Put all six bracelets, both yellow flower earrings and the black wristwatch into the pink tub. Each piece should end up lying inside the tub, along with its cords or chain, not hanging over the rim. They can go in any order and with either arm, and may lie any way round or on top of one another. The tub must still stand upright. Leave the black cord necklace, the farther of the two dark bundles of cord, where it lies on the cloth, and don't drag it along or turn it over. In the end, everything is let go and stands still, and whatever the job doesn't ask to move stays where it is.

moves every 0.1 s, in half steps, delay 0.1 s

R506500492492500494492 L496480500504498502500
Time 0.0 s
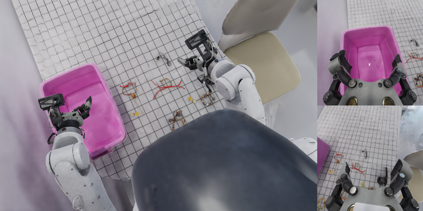C580 R529701345452556568581498558121e591701241 L419700295478557579596497529121e464697179

R512498484484498488492 L490458497509496504500
R519492474473496478488 L486438497513494506500
R529492467461496470491 L484430497514494507500
R534492463460494467487e700356706 L482418496516494508500
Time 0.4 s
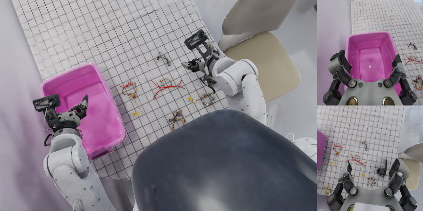C580 R531703340458572555580501560110e594697250 L418691294474552582595498531121e464697179

R559508462460488454491e707276714 L480412495516492508500
R581530448453488446488e648266672 L479406497518492509500
R605540449453490442492e590284626 L479404497520494510500
R610558456461488448488e545358562 L479404497520494510500
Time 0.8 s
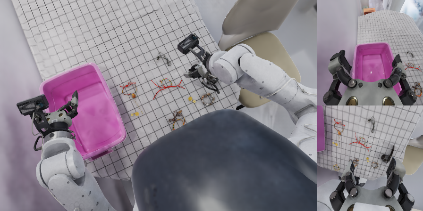C580 R535706327473593524574504567095e620671281 L414674293468540586594500535121e463697182

R589572450466484461491 L479404497521492508500
R566596443473484473487 L480404495521494508500
R551608445484484483491 L480408495518494509500
R542620449489484490495e511506486 L480414495516494508500
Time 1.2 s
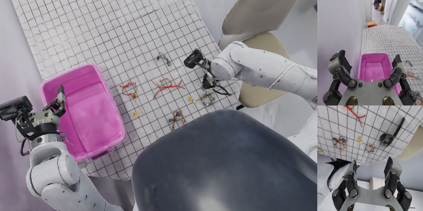C580 R550722317495600502566501575081e626655288 L411655293462526589592500539121e460697188

R537626456494488495500e509510486 L482420496516496508500
R528610469497492496500 L485432495514496507500
R520594477496494498500 L487440496513496506500
R507564486 L492466498507498503500
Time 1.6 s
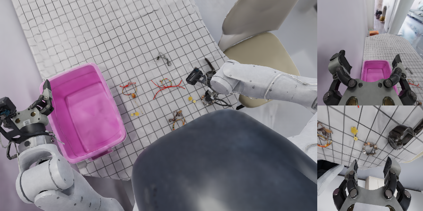C580 R556745311498600499560502580078e627658285 L408641292459515590591500542121e456696193

R504546491 L496486498
R500522496
R499508497
hold
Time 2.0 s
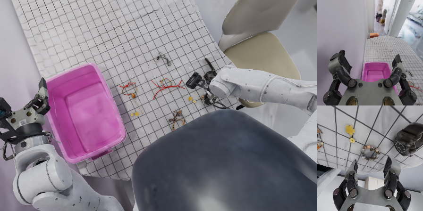C580 R557752310499600498559502581078e626660285 L407638292458513590591500542121e455696195

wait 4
R496504498500502500500
R492506498500504500500
R487508498500506500500
R492506498
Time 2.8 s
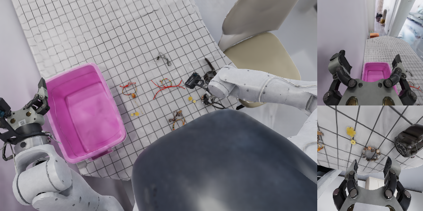C580 R556753310498600498561502579078e625661285 L407638291458513590591500542121e455696195

R496510498
R501514498
R501510498
R501510498
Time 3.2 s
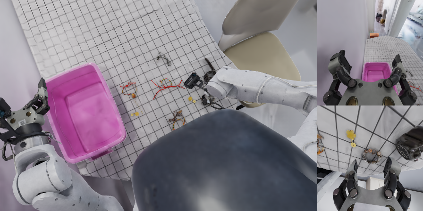C580 R555755310498600498562502579078e624663285 L407638291458513590591500542121e455696195

R500512500
R501510498
R501508498
R501508498
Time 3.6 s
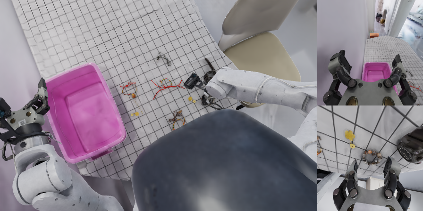C580 R555757310498600498562502579078e624663285 L407638291458513590591500542121e455696195

R501508498
R499508497
R498508499
R500508500
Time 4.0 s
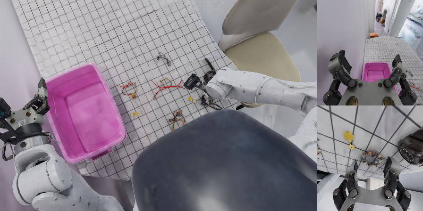C580 R555758310498600498562502579078e623664285 L407638291458513590591500542121e455696195

R500508500
R501508498
R501510498
R501510498
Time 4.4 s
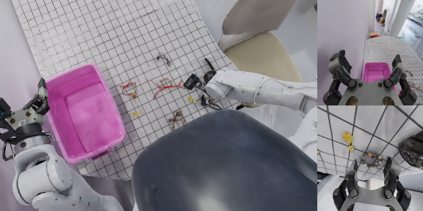C580 R555760310498600498562502579078e623664285 L407638291458513590591500542121e455696195

R501508498e497496507
R499508497e497496507
R500500500
hold
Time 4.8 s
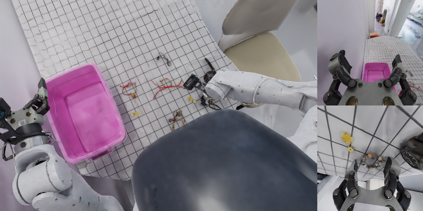C580 R555760310499600498562502579078e622664286 L407638291458513590591500542121e455696195

R500498500
hold
R501498498500500500460
R503496499500500500460
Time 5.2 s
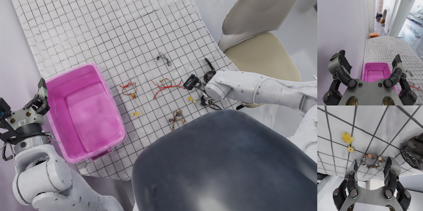C580 R555760310498600498561502579073e622664286 L407638291458513590591500542121e455696195

R504498497500500500460
R505500498500500500460
R503500499500500500460
R503500499498500499460
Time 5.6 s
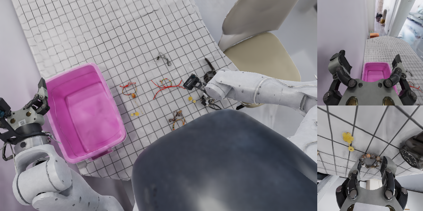C580 R555760310498600499561502579058e622664286 L407638291458513590591500542121e455696195

hold
hold
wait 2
R498488499
R495474496
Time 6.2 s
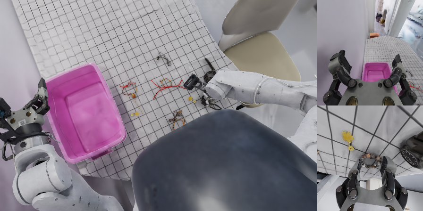C580 R555760309499600498561503579058e623663286 L407638291458513590591500542121e455696195

R474444490503500504490
R456422485504500506490
R426410478503498512490
R408410473502498514490
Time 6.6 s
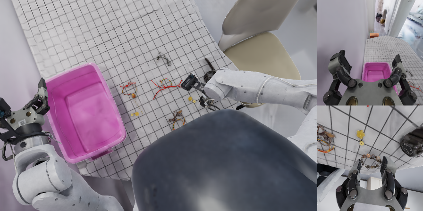C580 R550749306497600498562503579058e623662287 L407638291458513590591500542121e455696195

R393416468503496517490
R385422466504494520490
R379428466503494521490
R375432468502492523490
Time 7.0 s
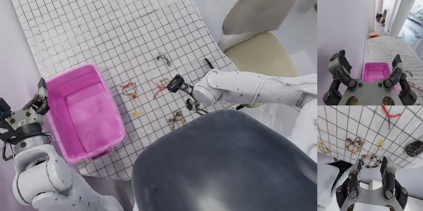C580 R533735300488599499561508579058e617663290 L407638291458513590591500542121e455696195

R373438467502490523490e426508538
R373440467503492521490e419504539
R374442470504490520490
R373442467504490520490
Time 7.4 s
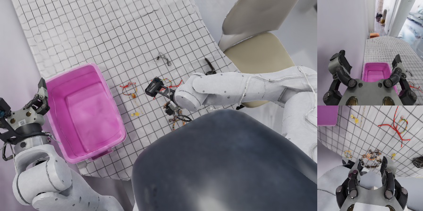C580 R510723294474597499556516582058e604666297 L407638291458513590591500542121e455696195

R375442464505490518490
R376442462506488516490
R374442461505488513490e386478520
R374444461506490512490e381466516
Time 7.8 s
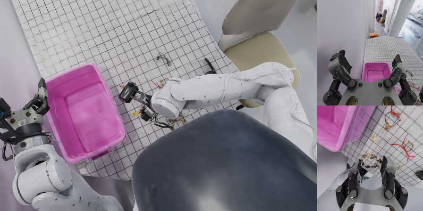C580 R486712288463593500548519586058e584668301 L407638291458513590591500542121e455696195

R373448465509490509490
R373454460508490506490
R369470459507490503490
R370484457506492501490
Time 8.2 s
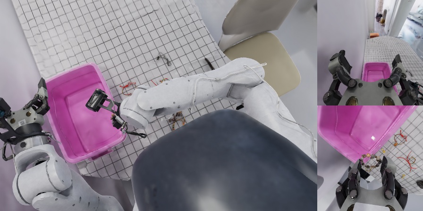C580 R458702280458591501541518589058e558661300 L407638291458513590591500542121e455696195

R380524459504496497490
R390556462503498495490
R427596471498502490490
R454616475494506488490
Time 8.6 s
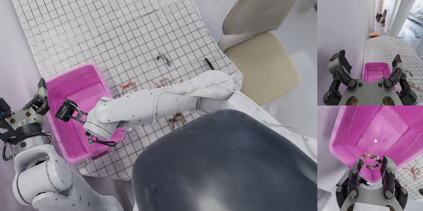C580 R435709274460592503540514591058e537660289 L407638291458513590591500542121e455696195

R482632487493510488490
R494634488494510490490
R505624489494508490490
R509614486494508490490
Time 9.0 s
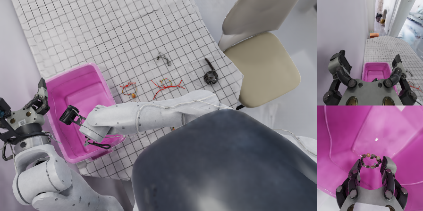C580 R431735273467594502546514588058e529667277 L407638291458513590591500542121e455696195

R506586487496506494490
R507566486498504495490
R503538490499502497518
R502522492498502499518
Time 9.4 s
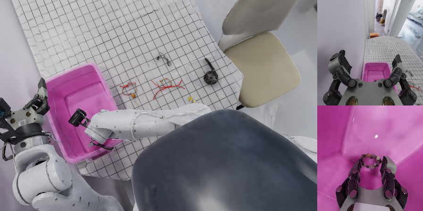C580 R433751272471596501550514585058e526670268 L407638291458513590591500542121e455696195

R498508495499500502516
R497502496
hold
hold
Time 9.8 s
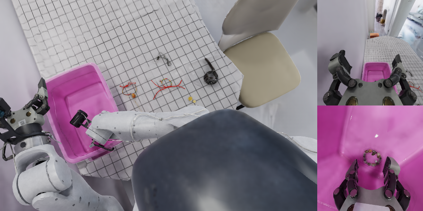C580 R433753271471596501550514585075e526670267 L407638291458513590591500542121e455696195

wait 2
R496476500
R495452502501496503500
R490412506504492506500
R490386511505490507500
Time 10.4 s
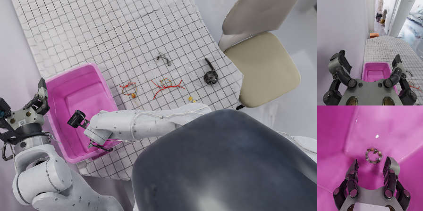C580 R432747270470596500549515586075e527669270 L407638291458513590591500542121e455696195

R489368513506486510500
R494364513509484509500
R514366518510486507500
R526368519507486508500
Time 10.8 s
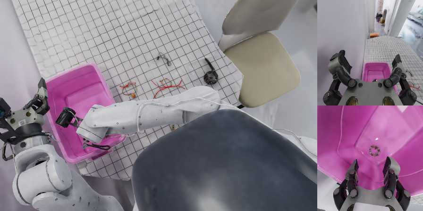C580 R431725271466594501541514590075e530663280 L407638291458513590591500542121e455696195

R560394531505488504493
R590416539504492502493
R615458547502498501488
R623488549498500499491
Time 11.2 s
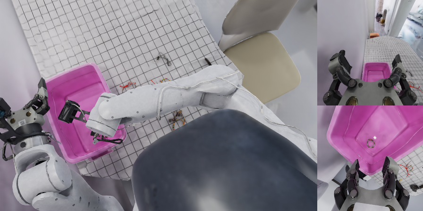C580 R445702276464593500532512594068e542656295 L407638291458513590591500542121e455696195

R629520549496502494487e620496554
R628534549496504494491e622492542
R627546550498504490488
R626552548496504489491
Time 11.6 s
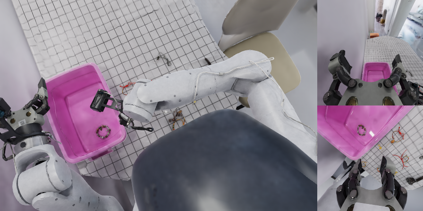C580 R470705284466594498533514594053e565656305 L407638291458513590591500542121e455696195

R624558542497506488488
R623560540499506484491e601488502
R622562537498504481488e589478499
R622560542501502480491
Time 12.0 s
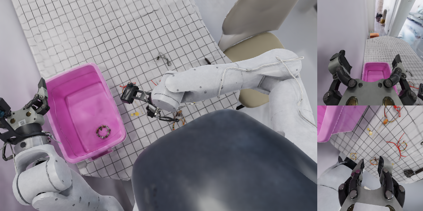C580 R493716292475597497536513592039e586656306 L407638291458513590591500542121e455696195

R620564541501504480495
R618568537501504480500
R615574534501502480500
R611578532500502482500
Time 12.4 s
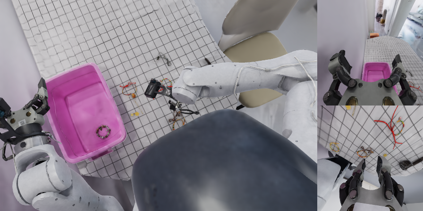C580 R516729300488599498538507592033e600654304 L407638291458513590591500542121e455696195

R602584527498504486500
R592586525497504488500
R572576517498502490500
R554564513499502493500
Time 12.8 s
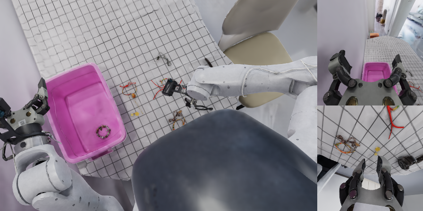C580 R534745305496600497539504592033e609655300 L407638291458513590591500542121e455696195

R532544507
R521528503
R509514500
R505506498
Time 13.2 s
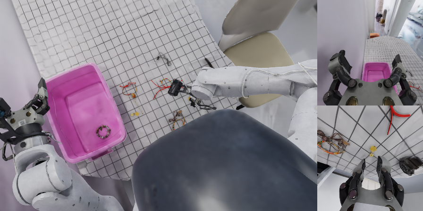C580 R539752307498600497540504592033e611657298 L407638291458513590591500542121e455696195

hold
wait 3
R503518499500494500500
R504534497500490500500
R504534495500492500500
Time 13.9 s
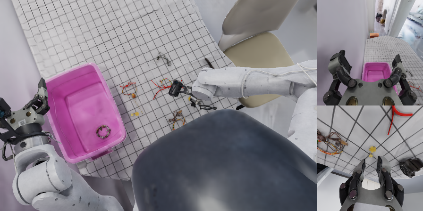C580 R540755307498600497537503593033e610657298 L407638291458513590591500542121e455696195

R500524496
R498514499
R498506499
R498504499500500500467
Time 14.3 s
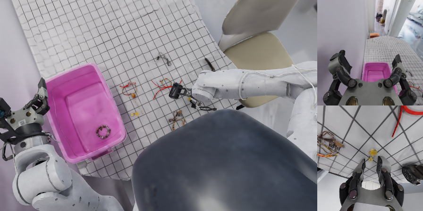C580 R541759307498600497535503594033e609659298 L407638291458513590591500542121e455696195

R498504499500500500467
R498502499500500500480
R498502499500500500489
R498502499500500500489
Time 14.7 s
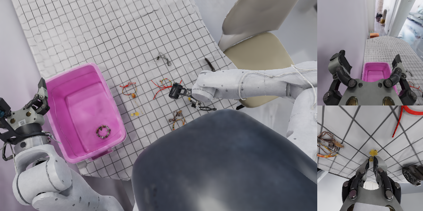C580 R541760307498600497535503594011e609659298 L407638291458513590591500542121e455696195

R498502499500500500489
R495488497
R493474497
R469442490499502502490
R451418487500504504490
R421406479500502509490
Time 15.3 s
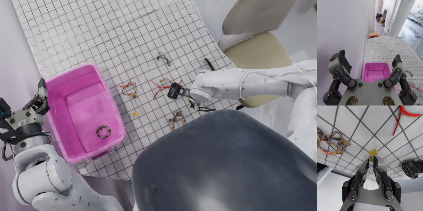C580 R538753305499600496537504593011e608658299 L407638291458513590591500542121e455696195

R403406471499504511490
R390410465498504513490
R387414463498504513490
R385418462498506513490
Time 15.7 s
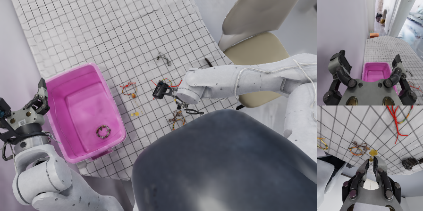C580 R520735299493600495541507591011e600656303 L407638291458513590591500542121e455696195

R381418460497506514490
R381422460496506513490
R381426460496508513490
R381430458496508513490e403474513
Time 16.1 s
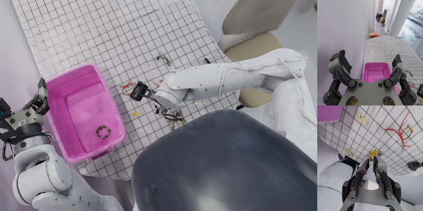C580 R498720291484599493546513588011e584655306 L407638291458513590591500542121e455696195

R380430455496506513490e399466507
R380434459499506511490
R378438454496506509490
R373450450494506508490
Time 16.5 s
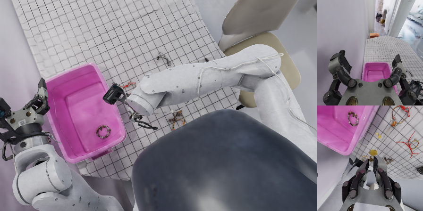C580 R474708283476597492551520584011e564651306 L407638291458513590591500542121e455696195

R371462451494508508490
R374500448494508504490
R378530450495506502490e392504434
R402574455494506499490e412524429
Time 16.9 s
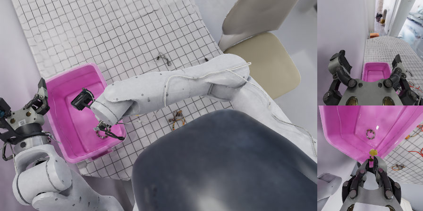C580 R449704274472595489555525580011e543651298 L407638291458513590591500542121e455696195

R423600462496506498490
R452624470495508496490
R468632474495508496490
R487630480497508496490
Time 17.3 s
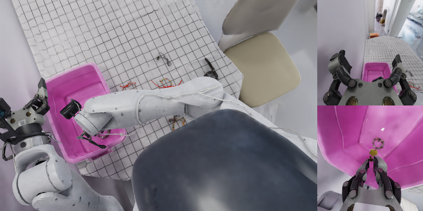C580 R435725269471595489559527576011e530658284 L407638291458513590591500542121e455696195

R496624480497506496490
R502600483497504496490
R504578487497506496490
R501546489498504499518
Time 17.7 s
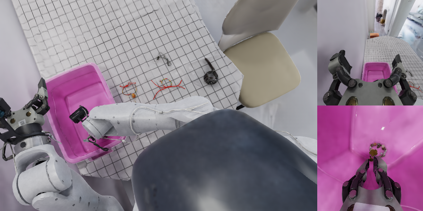C580 R434746267473596489562526574011e526666273 L407638291458513590591500542121e455696195

R502528492500502500518
R498512495500500500515
R499504497
hold
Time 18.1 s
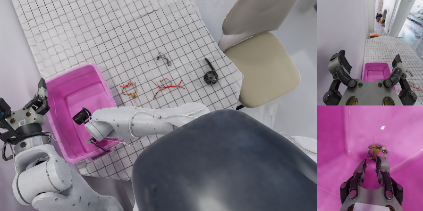C580 R434753266473596489564526572027e525668269 L407638291458513590591500542121e455696195

hold
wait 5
R498476504
R499452506500498500500
R497414516
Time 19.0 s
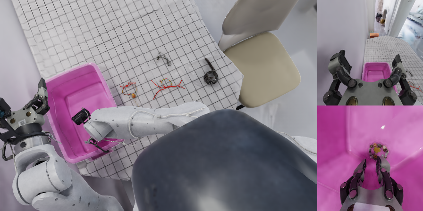C580 R434750266473596489564526573028e525666270 L407638291458513590591500542121e455696195

R497388525500496500500
R494372530
R497370534502496501500
R508370539
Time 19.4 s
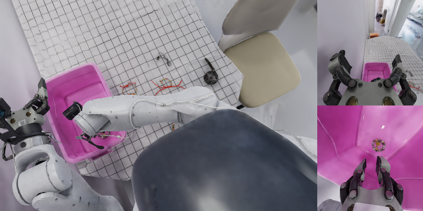C580 R434728269475596487562526574028e527658280 L407638291458513590591500542121e455696195

R518372546503498499500
R545394559504496497500
R566414570504496497500
R591456582504498495508
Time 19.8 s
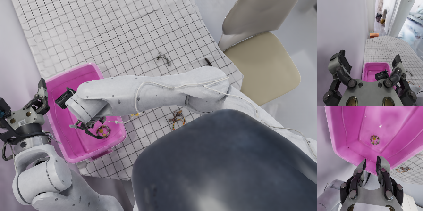C580 R440705277477596487560525576028e532647291 L407638291458513590591500542121e455696195

R601488585504500495508
R608520584503500493509
R610534580503498493505
R606550576504500491507
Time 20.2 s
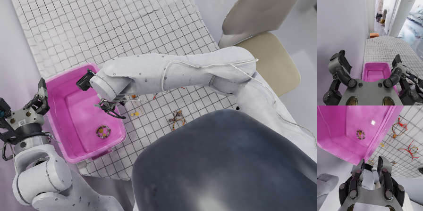C580 R459703293481598489559521578038e549644303 L407638291458513590591500542121e455696195

R605560573504500491505e582494529
R597572570505500489507e570494521
R595576575508500488505
R588582567506500487507
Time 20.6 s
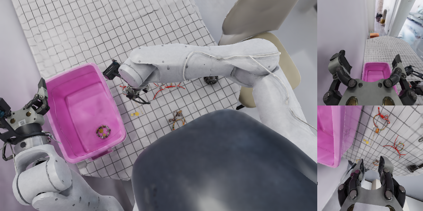C580 R479715307487599492559514580045e564645308 L407638291458513590591500542121e455696195

R587588560506500487505
R582594560505502489507
R581598557503502490505
R575596552502502492507
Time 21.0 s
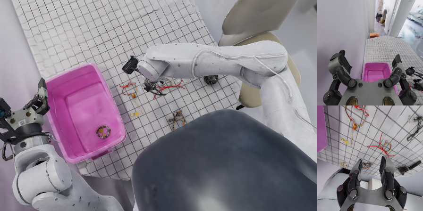C580 R494733319494600497558506581053e572649308 L407638291458513590591500542121e455696195

R568594544501502494505
R553578532
R541562525502502496500
R525540517
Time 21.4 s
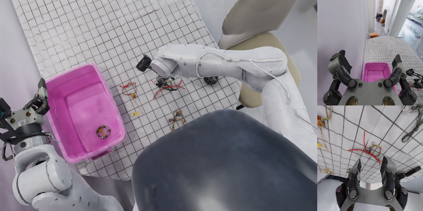C580 R505749327497600498559503581058e575655307 L407638291458513590591500542121e455696195

R516526508
R507512503
R504506500
hold
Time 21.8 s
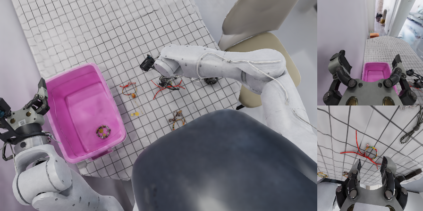C580 R508753329498600498559502581058e575657306 L407638291458513590591500542121e455696195

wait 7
R496518500
R493534501
R495534497
R497524496
